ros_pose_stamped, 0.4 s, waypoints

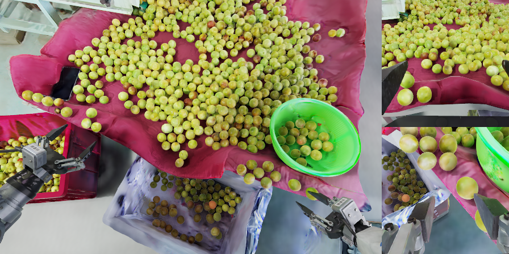R 378 -316 447, 45 47 -76, 74 -67 2, 47. L 413 324 529, 91 -28 -30, -28 -96 2, 101. Camera 292 -17 1091, 33 9 -94, 21 -98 -1
right_pose: {position: {x: 0.3781, y: -0.3158, z: 0.4473}, orientation: {x: -0.855, y: -0.387, z: -0.319, w: 0.130}}
right_gripper: {position: 0.0468}
left_pose: {position: {x: 0.4127, y: 0.3242, z: 0.5293}, orientation: {x: 0.799, y: -0.109, z: 0.583, w: 0.093}}
left_gripper: {position: 0.1014}

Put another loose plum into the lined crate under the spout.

right_pose: {position: {x: 0.3891, y: -0.3385, z: 0.4451}, orientation: {x: -0.856, y: -0.367, z: -0.337, w: 0.140}}
right_gripper: {position: 0.0475}
